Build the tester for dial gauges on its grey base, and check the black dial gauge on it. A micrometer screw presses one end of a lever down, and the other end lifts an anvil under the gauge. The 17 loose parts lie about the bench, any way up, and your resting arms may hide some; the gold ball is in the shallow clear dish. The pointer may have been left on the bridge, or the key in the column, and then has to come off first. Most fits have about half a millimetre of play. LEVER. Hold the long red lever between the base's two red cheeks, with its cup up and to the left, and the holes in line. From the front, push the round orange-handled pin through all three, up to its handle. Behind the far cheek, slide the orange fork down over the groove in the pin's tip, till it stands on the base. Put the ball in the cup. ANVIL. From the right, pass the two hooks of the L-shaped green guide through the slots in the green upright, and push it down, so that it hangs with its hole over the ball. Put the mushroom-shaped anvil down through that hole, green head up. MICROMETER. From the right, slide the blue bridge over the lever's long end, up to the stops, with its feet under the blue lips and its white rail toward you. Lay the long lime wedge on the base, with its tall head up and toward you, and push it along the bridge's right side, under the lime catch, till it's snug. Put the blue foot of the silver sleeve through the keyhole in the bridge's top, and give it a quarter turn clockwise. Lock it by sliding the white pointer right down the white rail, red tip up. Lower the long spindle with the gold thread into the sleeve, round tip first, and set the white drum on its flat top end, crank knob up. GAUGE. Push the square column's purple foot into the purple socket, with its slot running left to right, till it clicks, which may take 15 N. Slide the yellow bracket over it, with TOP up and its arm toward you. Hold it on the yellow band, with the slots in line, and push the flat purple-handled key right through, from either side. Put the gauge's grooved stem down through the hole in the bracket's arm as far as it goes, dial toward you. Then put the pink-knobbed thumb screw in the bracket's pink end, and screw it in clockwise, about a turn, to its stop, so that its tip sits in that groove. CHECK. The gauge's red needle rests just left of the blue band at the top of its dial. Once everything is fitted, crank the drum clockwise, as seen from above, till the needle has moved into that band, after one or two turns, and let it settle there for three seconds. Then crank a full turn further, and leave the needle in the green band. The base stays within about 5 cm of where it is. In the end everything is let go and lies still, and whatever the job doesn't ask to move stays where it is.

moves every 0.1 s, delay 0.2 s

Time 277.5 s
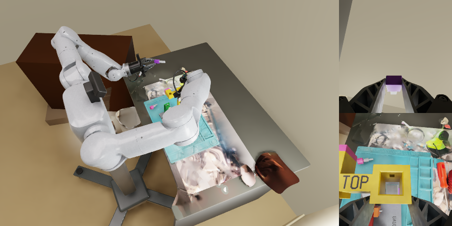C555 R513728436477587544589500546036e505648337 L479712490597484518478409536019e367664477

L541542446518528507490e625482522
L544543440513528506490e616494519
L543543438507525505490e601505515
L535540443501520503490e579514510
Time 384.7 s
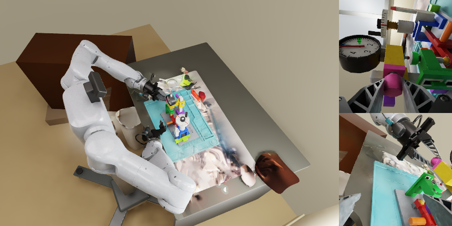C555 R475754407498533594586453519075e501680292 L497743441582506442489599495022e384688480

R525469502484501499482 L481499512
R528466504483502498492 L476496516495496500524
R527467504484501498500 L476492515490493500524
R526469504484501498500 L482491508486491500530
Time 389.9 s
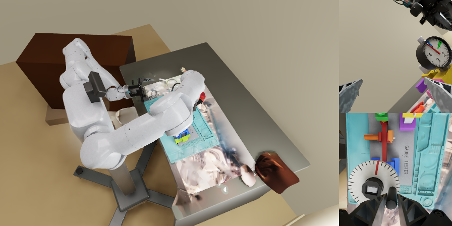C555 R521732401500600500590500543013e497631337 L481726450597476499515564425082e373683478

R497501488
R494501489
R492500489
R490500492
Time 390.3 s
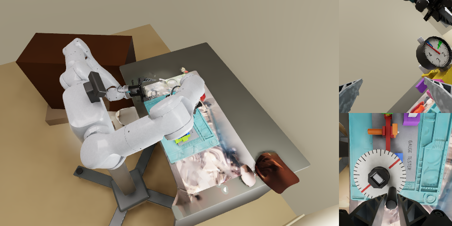C555 R520733397500600500590500543013e497630333 L481726450597476499515564425082e373683478

R490500494
R489500496
R488499498e495492499
R487500500e494492502
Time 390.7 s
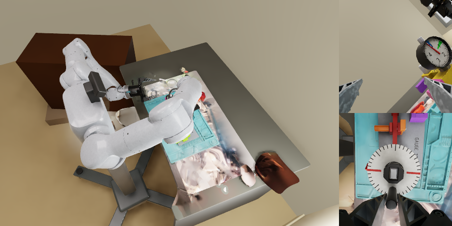C555 R516733393500600499590500543013e497629330 L481726450597476499515564425082e373683478

R489500501
R489501504
R489500506
R489500508
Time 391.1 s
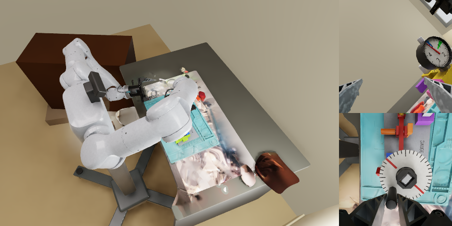C555 R512733394500600500591500542013e495627330 L481726450597476499515564425082e373683478

R490501509e494495512
R493502511e494495515
R497501511
R498501512
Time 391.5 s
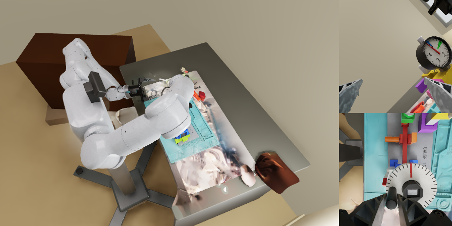C555 R508733397500600500590500543013e495626333 L481726450597476499515564425082e373683478

R499501512
R501501513
R503501513e495500515
R505501512e495499515
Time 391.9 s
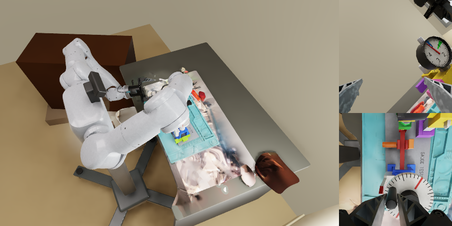C555 R508733401500600500590500543013e493626338 L481726450597476499515564425082e373683478

R507501509
R509501508
R510502507
R511502505
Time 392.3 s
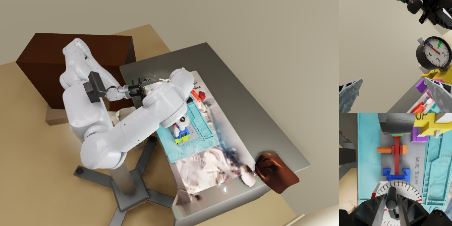C555 R510733406500600500590500543013e492627343 L481726450597476499515564425082e373683478

R511502503
R512502500
R512502499
R512502497
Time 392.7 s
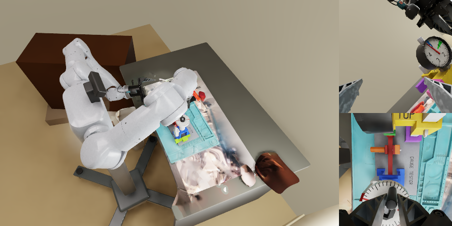C555 R514734407500600500590500543013e493628345 L481726450597476499515564425082e373683478

R511502495
R510501492
R509501491
R507501489
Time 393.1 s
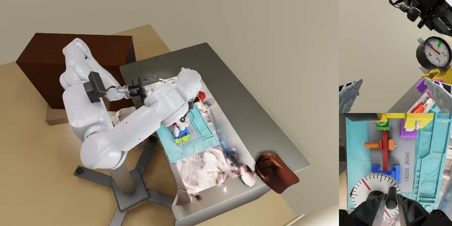C555 R518734406500600500590500543013e494629344 L481726450597476499515564425082e373683478

R506501488
R504500488
R502500488
R499500488
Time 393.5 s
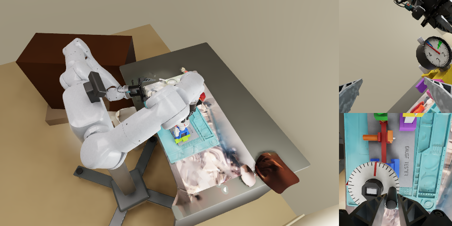C555 R521735402500600500590500543013e494629342 L481726450597476499515564425082e373683478

R497500487
R498500492
R497500494
R496500494
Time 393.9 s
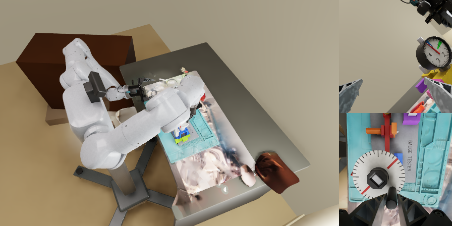C555 R520735397500600500590500543013e495628338 L481726450597476499515564425082e373683478

R495500493
R497500496
R497500498
R497500498
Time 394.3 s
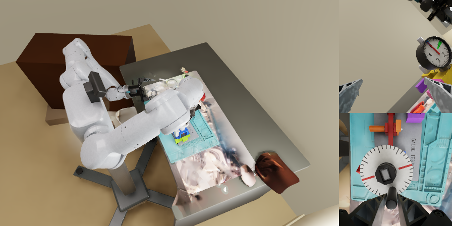C555 R519735395500600500590500543013e494627336 L481726450597476499515564425082e373683478

R495500497
R495500497
R496499498
R498499499
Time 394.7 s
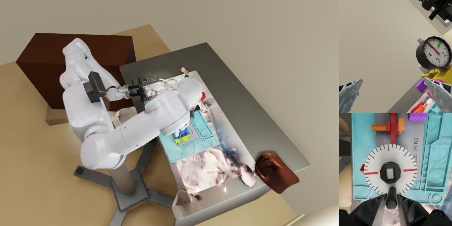C555 R518735394500600500590500543013e494626335 L481726450597476499515564425082e373683478

hold
hold
hold
hold
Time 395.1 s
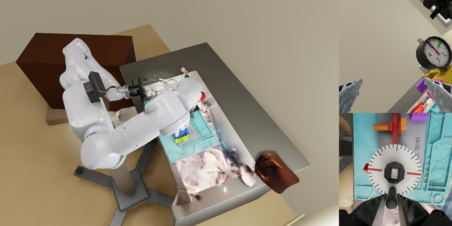C555 R517735394500600500590500543013e494626335 L481726450597476499515564425082e373683478

hold
hold
hold
hold
hold
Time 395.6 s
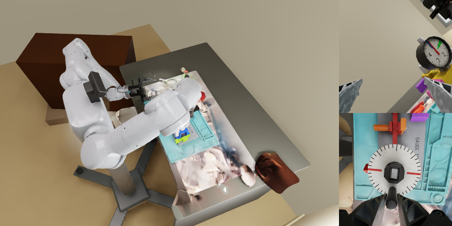C555 R517735394500600500590500543013e494626334 L481726450597476499515564425082e373683478

hold
hold
hold
hold
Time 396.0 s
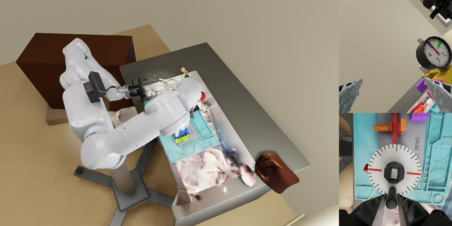C555 R517735394500600500590500543013e494626334 L481726450597476499515564425082e373683478

hold
hold
hold
hold
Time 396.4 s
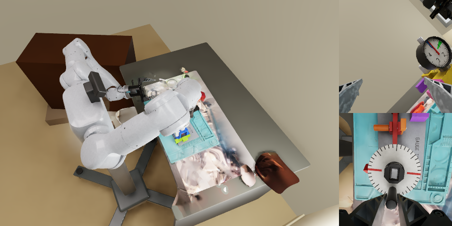C555 R517735394500600500590500543013e494626334 L481726450597476499515564425082e373683478

hold
hold
hold
hold
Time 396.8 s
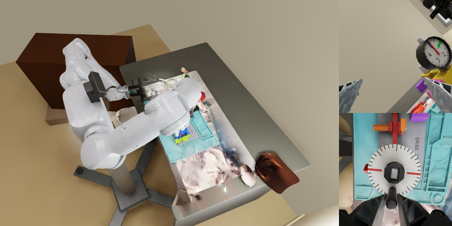C555 R517735394500600500590500543013e494626334 L481726450597476499515564425082e373683478

hold
hold
hold
hold
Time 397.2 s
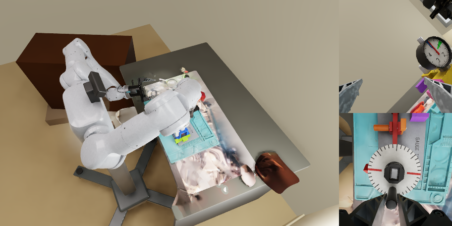C555 R517735394500600500590500543013e494626334 L481726450597476499515564425082e373683478

hold
hold
hold
hold
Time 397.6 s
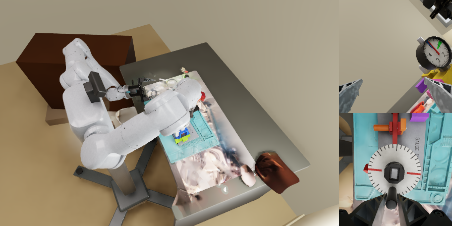C555 R517735394500600500590500543013e494626334 L481726450597476499515564425082e373683478

hold
hold
hold
hold
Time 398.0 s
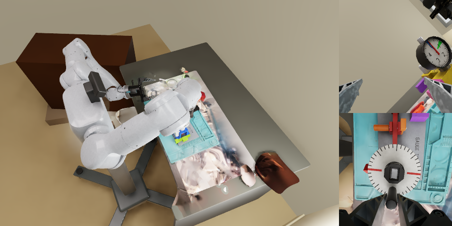C555 R517735394500600500590500543013e494626334 L481726450597476499515564425082e373683478

hold
hold
hold
R496501499
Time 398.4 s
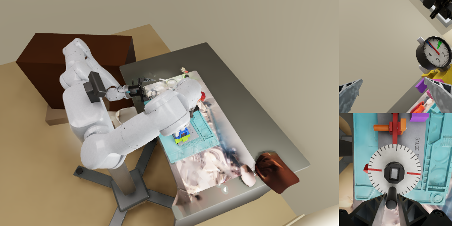C555 R517735394500600500590500543013e494626334 L481726450597476499515564425082e373683478

R491502497
R488502498
R488501500
R488501503
R489501504
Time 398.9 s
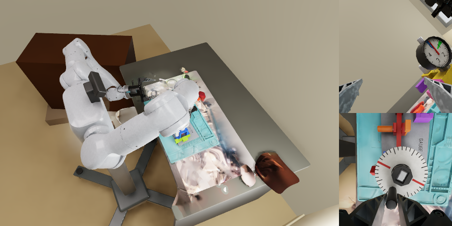C555 R513736393500600500590500543013e494625334 L481726450597476499515564425082e373683478

R490501506
R490501507
R492501509
R493502510
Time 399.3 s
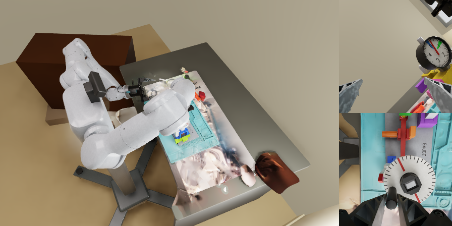C555 R510736395500600500591500542013e493625335 L481726450597476499515564425082e373683478

R496502511
R497502512
R499502512
R501502512
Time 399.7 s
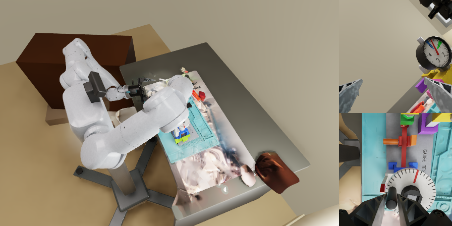C555 R507736399500600500590500543013e493626338 L481726450597476499515564425082e373683478

R503502511
R504502510
R506502509e497502513
R508502509e497502512
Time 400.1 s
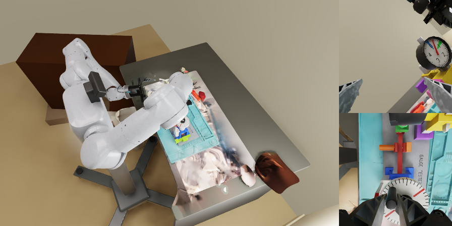C555 R508736404500600500591500543013e493627342 L481726450597476499515564425082e373683478

R511503506
R511503505
R511503502
R512502501
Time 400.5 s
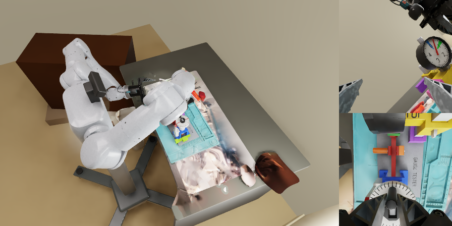C555 R512736407500600500590500543013e493628345 L481726450597476499515564425082e373683478

R512502498
R512502497
R511502495
R511502493
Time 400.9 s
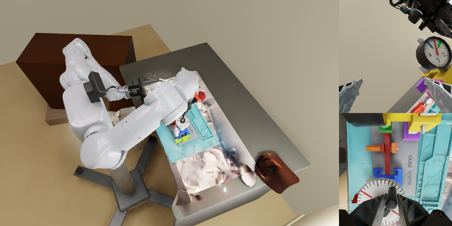C555 R516737407500600500590500543013e493629346 L481726450597476499515564425082e373683478

R510502491
R508502490
R506502488
R504502487
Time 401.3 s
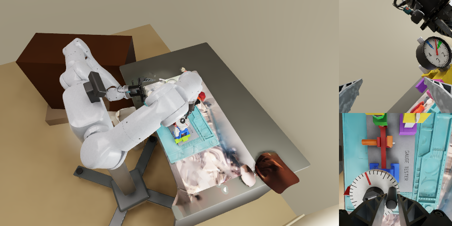C555 R520737405501600500590499543013e494630345 L481726450597476499515564425082e373683478

R503501487
R501501487
R499501487
R497501487
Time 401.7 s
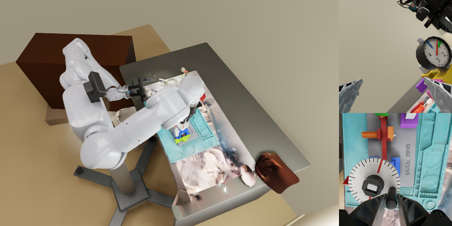C555 R521737400500600500590500543013e495629342 L481726450597476499515564425082e373683478

R498501492
R497501494
R496501494
R495501493
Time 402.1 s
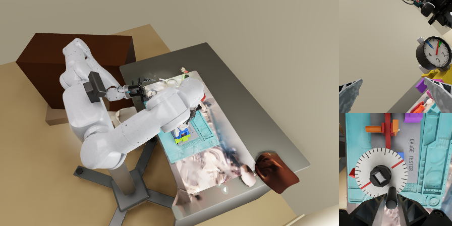C555 R520738397500600500590500543013e495628339 L481726450597476499515564425082e373683478

R497500495
R497500497
R496501497
R495501496
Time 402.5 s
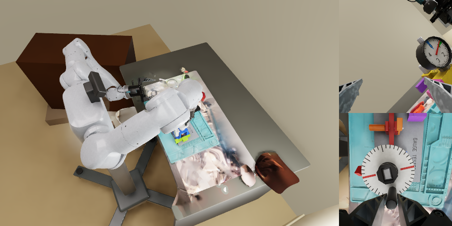C555 R518738395500600500590500543013e494627337 L481726450597476499515564425082e373683478

R495501496
R497500498
hold
hold
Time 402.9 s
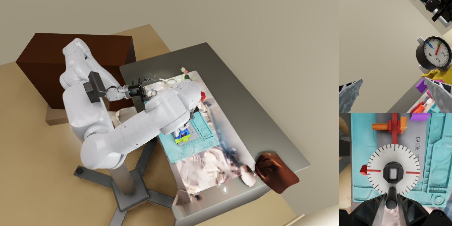C555 R517738394500600500590500543013e494626336 L481726450597476499515564425082e373683478

hold
hold
R499500500500500500520
R500500500500500500520
R500500500500500500513
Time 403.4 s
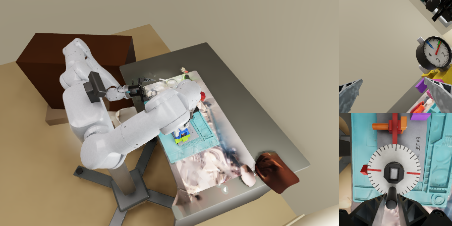C555 R517738394500600500590500543016e494626336 L481726450597476499515564425082e373683478

hold
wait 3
R500493500
R500485500
R501476500
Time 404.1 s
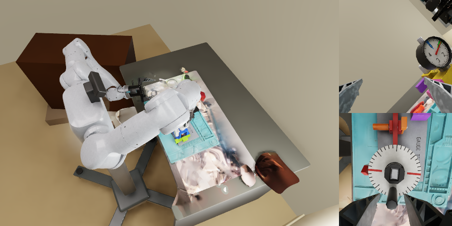C555 R516738394500600500590500543031e494626336 L481726450597476499515564425082e373683478

R501470500
R501470501
R501472501
R502484501
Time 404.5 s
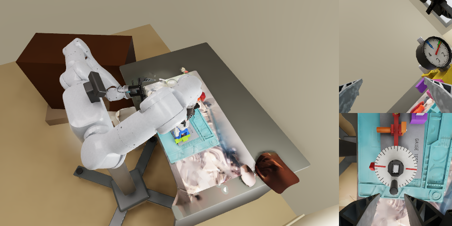C555 R516729393500600499590501543031e491622334 L481726450597476499515564425082e373683478

R502494501
hold
hold
hold
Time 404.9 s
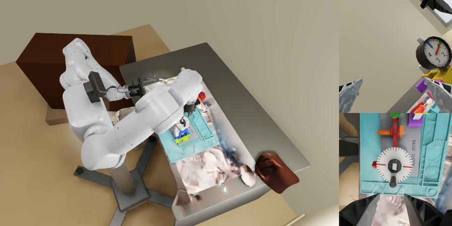C555 R517723394500600500590500543031e489619333 L481726450597476499515564425082e373683478

hold
hold
hold
hold
